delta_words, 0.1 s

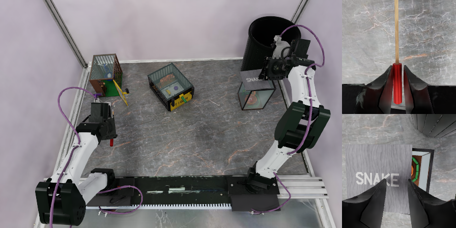R 391 744 623, -19 71 68, 98 15 13, 32. L -309 850 394, -10 86 50, 99 4 14, 14. Camera 949, -4 86 50, 100 4 0

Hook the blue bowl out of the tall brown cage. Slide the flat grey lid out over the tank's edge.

R right 7 down 3 away 1 tipaway 0 open 1 L left 19 up 24 away 56 tipaway 5 cw 5 tipright 1 close 14
